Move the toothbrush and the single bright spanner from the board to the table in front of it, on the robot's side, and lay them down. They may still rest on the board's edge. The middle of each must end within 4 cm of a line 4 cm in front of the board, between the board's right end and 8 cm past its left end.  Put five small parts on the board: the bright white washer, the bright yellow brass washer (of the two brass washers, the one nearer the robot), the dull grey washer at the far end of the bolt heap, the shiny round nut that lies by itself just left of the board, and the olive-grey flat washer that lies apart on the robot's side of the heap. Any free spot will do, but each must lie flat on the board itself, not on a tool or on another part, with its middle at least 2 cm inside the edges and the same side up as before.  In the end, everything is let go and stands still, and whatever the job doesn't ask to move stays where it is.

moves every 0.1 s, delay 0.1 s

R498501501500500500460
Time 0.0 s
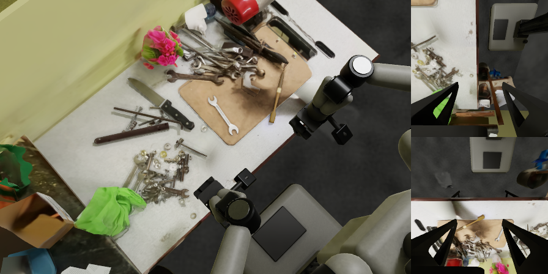C575 R574777332496600498426496433089e661722330 L509778273500600501568501426089e505691196

R495501501500500500460
R483505505500501500460e484504506
R472508508501501500471e474509508
R457509516502503501487
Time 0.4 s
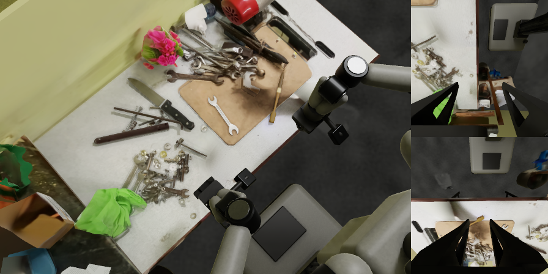C575 R571780332498600496426496433035e656725331 L509778273500600501568501426089e505691196

R446510517502503501500
R441514516502503501500
R439515512501502501500e441509505
R440513514501502501500e440498505
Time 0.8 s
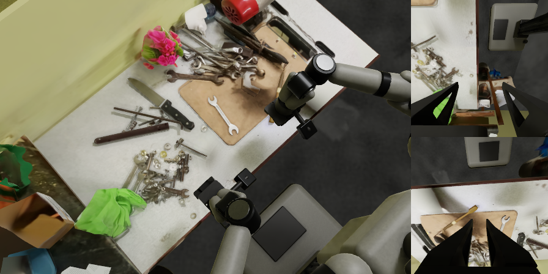C575 R553787340499600498421498438026e638734332 L509778273500600501568501426089e505691196

R439510516502502501500
R438510515501502501500
R438513510500501501500e431491491
R444512508500501502500e436482490
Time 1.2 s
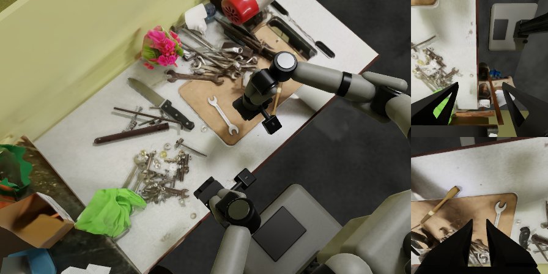C575 R532795347502600499418501442026e614734332 L509778273500600501568501426089e505691196

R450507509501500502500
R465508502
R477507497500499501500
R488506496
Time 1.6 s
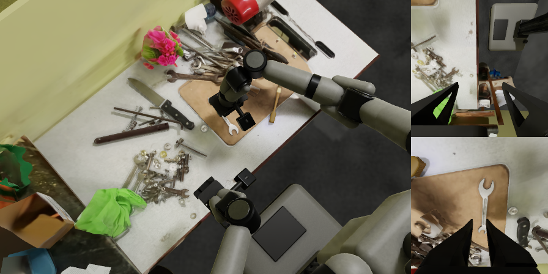C575 R517801351501600500417501444026e594729327 L509778273500600501568501426089e505691196

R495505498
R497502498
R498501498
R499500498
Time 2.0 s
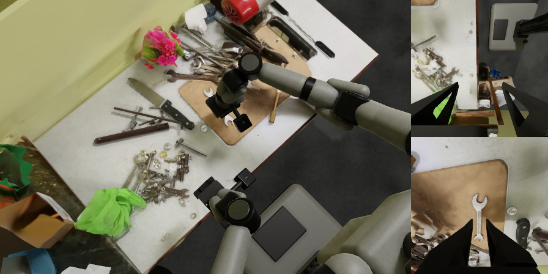C575 R515803352501600501417501444026e590728326 L509778273500600501568501426089e505691196

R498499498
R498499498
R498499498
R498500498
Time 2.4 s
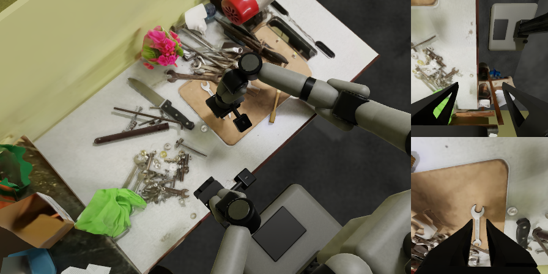C575 R515803352501600501417501444026e590728326 L509778273500600501568501426089e505691196

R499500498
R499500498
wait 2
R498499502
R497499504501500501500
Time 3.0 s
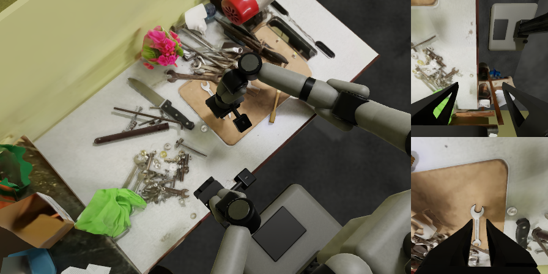C575 R515803351501600500417501444026e590728326 L509778273500600501568501426089e505691196

R492499512505500504500e498500499
R488498520508499506500
R488500524509500507500
R486500520508500506500
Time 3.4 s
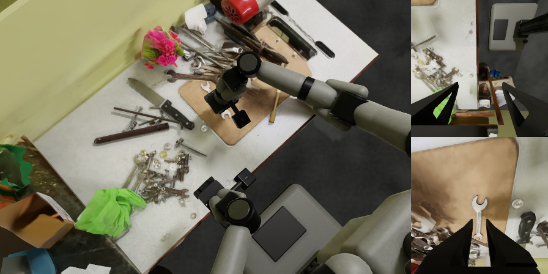C575 R513803357496600508418501443026e589728325 L509778273500600501568501426089e505691196

R490503512505500504500
R494506504
R496509501
R497510501
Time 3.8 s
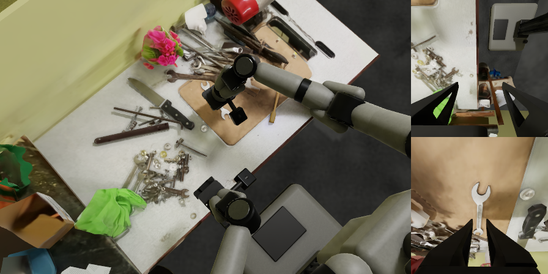C575 R511806362491599514418501442026e586727324 L509778273500600501568501426089e505691196

R496507499
R495504498e497501497
R496502500
R498504499
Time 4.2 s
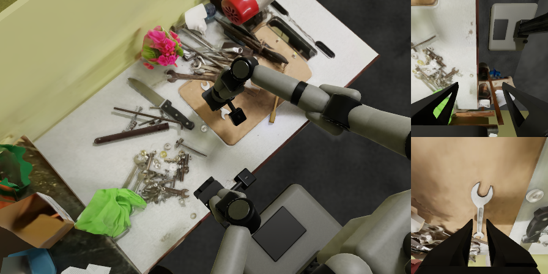C575 R510808363491598515418501443026e583726322 L509778273500600501568501426089e505691196

R499507497
R499506497
R498503496e500500500
R498502497
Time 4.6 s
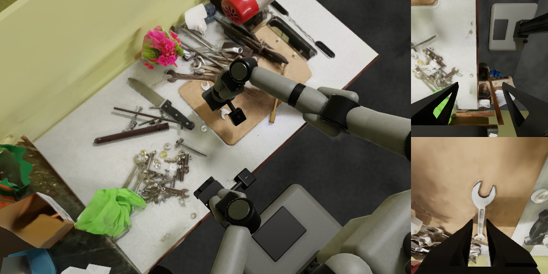C575 R510810363491598515418502443026e582726321 L509778273500600501568501426089e505691196

R499501498500500501492
R499501498500500501492
R500502500500501500486e499499500
R502502503500501499489e497497499
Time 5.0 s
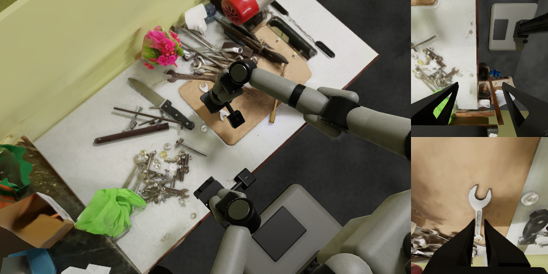C575 R509810361490599514419500442015e582726321 L509778273500600501568501426089e505691196

R501501501500500500491
R500501498500500500492
R500502497500500500495
R501501500500500500495
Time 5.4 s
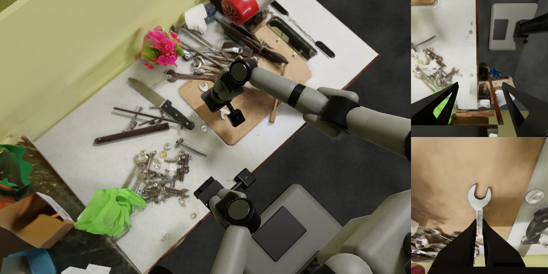C575 R509810362490599514418500443011e582726321 L509778273500600501568501426089e505691196

R501502501e499497500
R501502501
hold
R501501501
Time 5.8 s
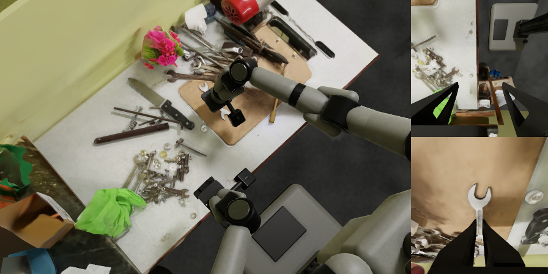C575 R509810362489599513418499442011e582726321 L509778273500600501568501426089e505691196

R501501501
hold
hold
hold
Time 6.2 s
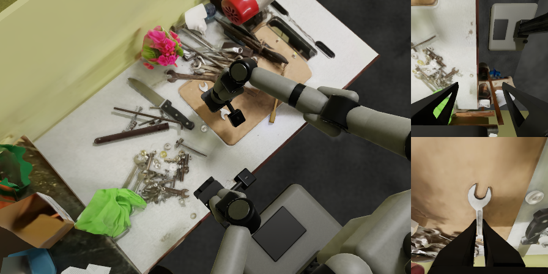C575 R509810362490598514418500442011e582726321 L509778273500600501568501426089e505691196

R499498500
R499496500
R501490500
R501483502
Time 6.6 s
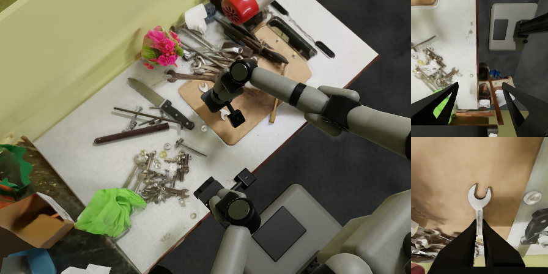C575 R509809361490599513418499443011e583726322 L509778273500600501568501426089e505691196

R503482503501502500490
R504483503501504499490
R510490492500513499490
R517499482500522499490
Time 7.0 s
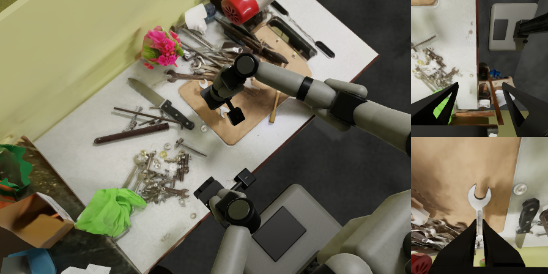C575 R509801361490598515415499448011e590729325 L509778273500600501568501426089e505691196

R529508468499531499490
R536511467499539498490
R537510459498541498490
R532506458499541499490e528523488
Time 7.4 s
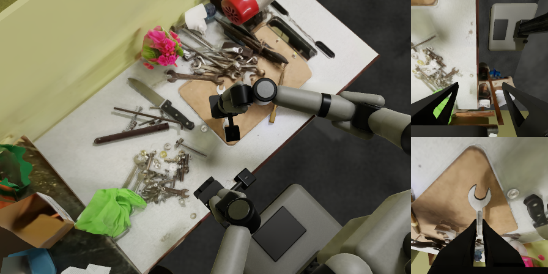C575 R518801350498598518400500493011e608743325 L509778273500600501568501426089e505691196

R529503457499540500490e516490508
R529499464501541500490
R526494477503539500490
R520492477503536501490
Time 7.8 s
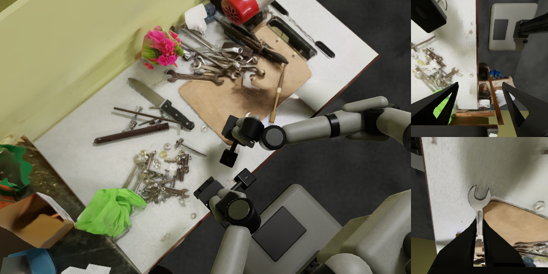C575 R530805330509599514413501550011e613743325 L509778273500600501568501426089e505691196

R512498483501525500490e479475505
R504503488501514500490
R498509496501507501490
R497513499
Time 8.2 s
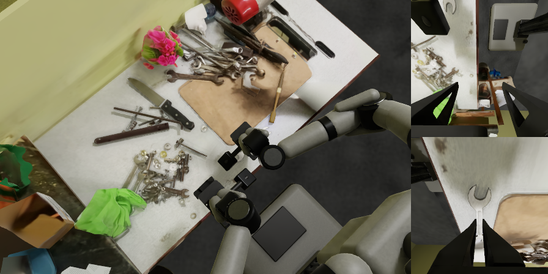C575 R536806324514598511434501575011e607735327 L509778273500600501568501426089e505691196

R497513499e496500498
R499511499e496496500
R496502502
R496501502
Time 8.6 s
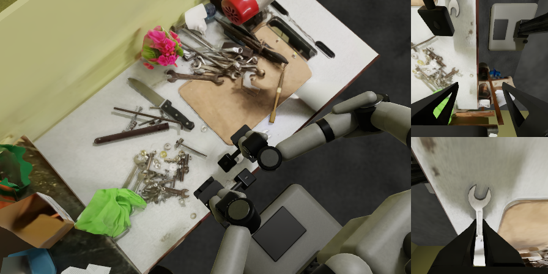C575 R536811323514598511435501576011e605736326 L509778273500600501568501426089e505691196

R497501500
R497501500e496492502
R498500500e496492503
R498500500
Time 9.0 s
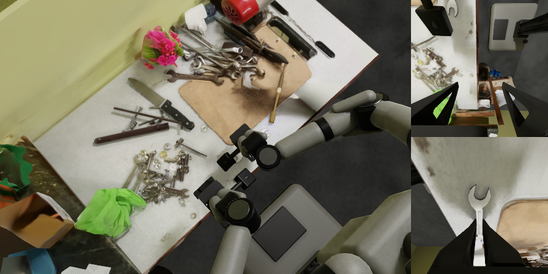C575 R536811324514598511436501576011e605735326 L509778273500600501568501426089e505691196

R498500499
R498500499
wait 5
R498500499
hold
hold
hold
R498500499500499501516
R498500499500499501516
R499498499500499501514
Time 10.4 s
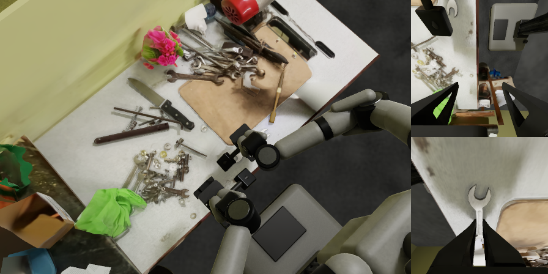C575 R535811324514598511435500576018e604734326 L509778273500600501568501426089e505691196

R500496499
R500488500e497485506
R500481501e496478508
R502476512501497501500
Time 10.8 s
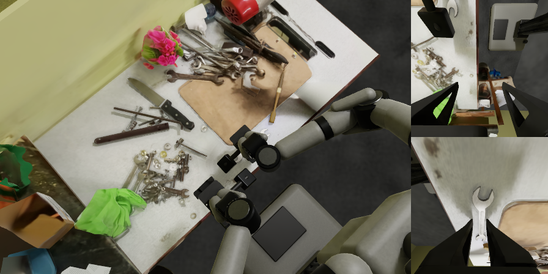C575 R536809322514598510434501576026e605732327 L509778273500600501568501426089e505691196

R506478520501495502500
R519489535498490502500
R527496546496485503500
R535500561496484503500
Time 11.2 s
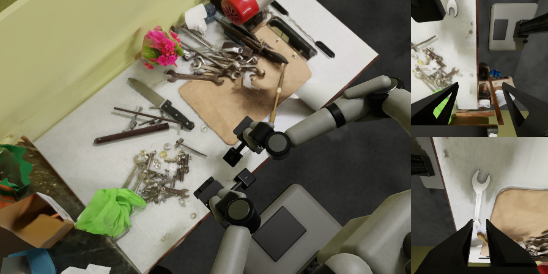C575 R538802330508599511425499566026e612725332 L509778273500600501568501426089e505691196

R542505560495482501500
R541503559495481502500
R538501558495482502500
R532502550496485501500
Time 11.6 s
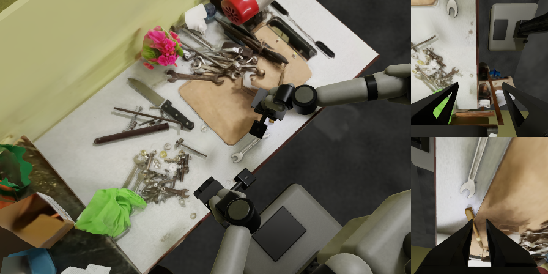C575 R551802352502600505409499542026e632718337 L509778273500600501568501426089e505691196

R528503540496488500500
R516503521497493501500
R507502510498497501500
R501502501
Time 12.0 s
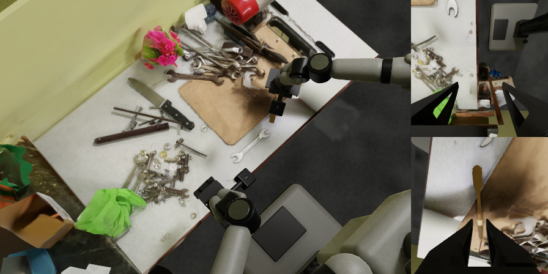C575 R561803366501600501405501530026e638714337 L509778273500600501568501426089e505691196

R500501501
hold
R498500499
R498499500
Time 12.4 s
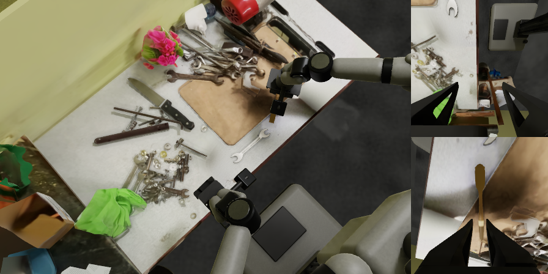C575 R561804366501600501404501529026e638715337 L509778273500600501568501426089e505691196

R498499500
R498499500
R498499500
R498499500
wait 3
R499501500500499500500
R498502500500497500500
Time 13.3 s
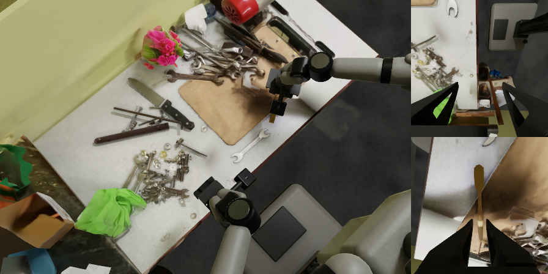C575 R561804366501600500404501529026e638715337 L509778273500600501568501426089e505691196

R498506499
R499510500
R500512500
R501512500
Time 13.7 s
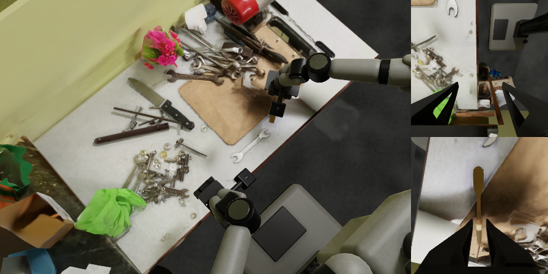C575 R560807366501600499404501527026e637717337 L509778273500600501568501426089e505691196

R499509501
R500507501
R500504501
R500503501
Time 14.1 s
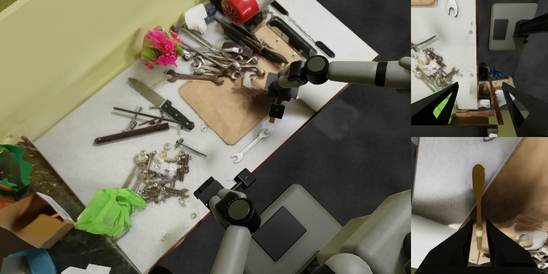C575 R560810366501600499404501527026e636718337 L509778273500600501568501426089e505691196

R500502501501500500492
R500502501501500500492
R501502500501500500486
R501502500501500500488
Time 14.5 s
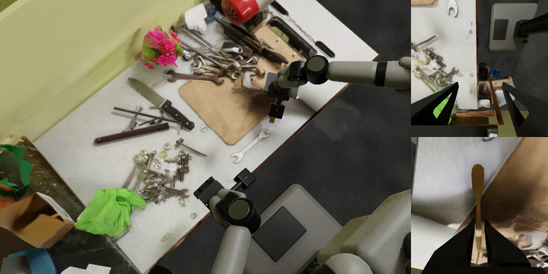C575 R560810366500600500403501526016e636719337 L509778273500600501568501426089e505691196

R500502500501500500491
R501501501501500500493
R501501501501500500495
R501501502501500500495
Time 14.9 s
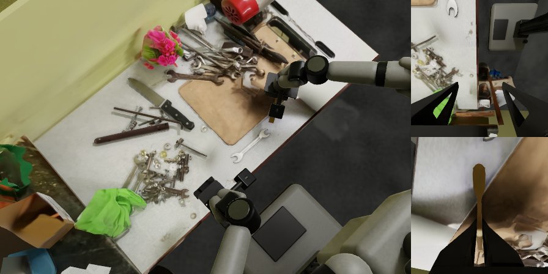C575 R560810366500600500403500526010e636718337 L509778273500600501568501426089e505691196

R501501502
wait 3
R501499501
R501497501
R501489501
R500481501
R502479502501503500491
R506480502501505499491
R515489494500515499491
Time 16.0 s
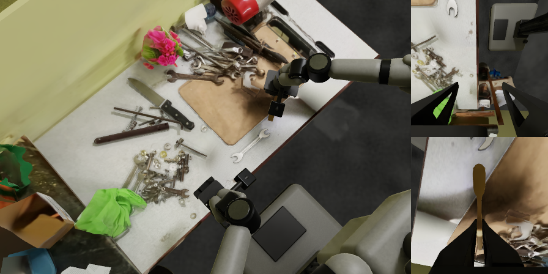C575 R559804366498600500404498528010e638716337 L509778273500600501568501426089e505691196

R522495487500524498491
R527500482500531498491
R529502480500534499491
R525508483500526499491
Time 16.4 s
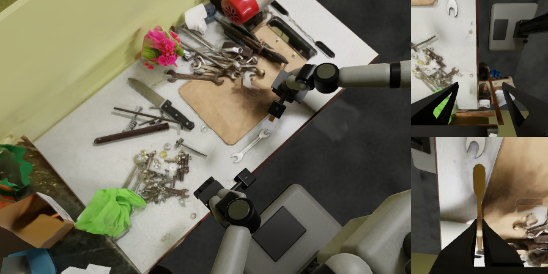C575 R566801361499600501419498559010e644712336 L509778273500600501568501426089e505691196

R520513488500518499491
R511515494500510499491
R507517496499504499491
R502513499
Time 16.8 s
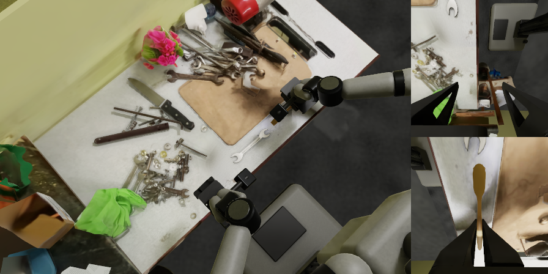C575 R572806356499600501434499575010e646714335 L509778273500600501568501426089e505691196

R502511499
R500507499
R500506499e501508498
R500503500e501507499
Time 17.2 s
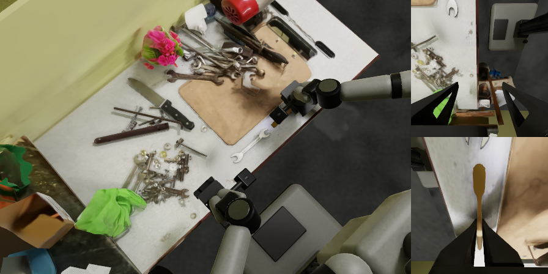C575 R572810356500600500435500576010e646717335 L509778273500600501568501426089e505691196

R502504497
R503502498
R503502497
R502502497
R502502497
R502502497
R502502497
R502502497
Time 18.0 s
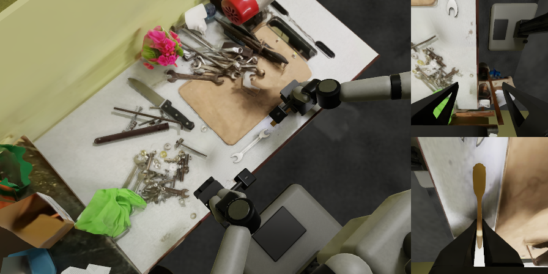C575 R572810357499600501435499576010e646718334 L509778273500600501568501426089e505691196

R502501498
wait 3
R502501500
hold
R501501499500500499515 L498502500500501500460
R501500499500500499515 L497504499500501500460
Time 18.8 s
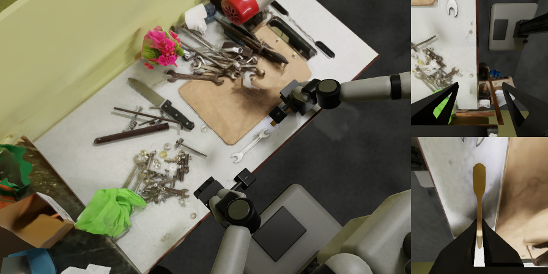C575 R572810357499600501435499576010e646718334 L509778273500600501567501426082e505691196

R500498499500500500514 L488515498500505500460
R499494501 L481525496499508500476
R500484502 L471538490498511500492e499504503
R500476502 L469544490498514499500e498509505
